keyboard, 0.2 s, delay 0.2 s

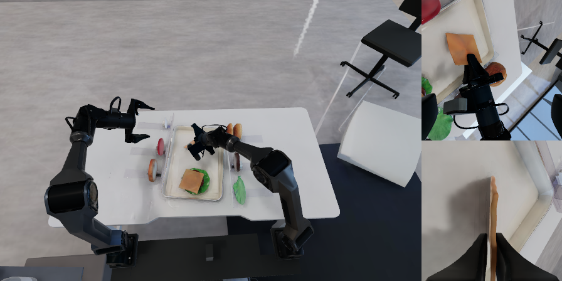R -51 895 553, -39 82 43, -56 -58 60, 5. L -226 703 513, 64 65 41, 21 -66 72, 99. Camera 959, 1 85 53, 100 -1 0

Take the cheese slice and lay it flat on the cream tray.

R> s1 z45
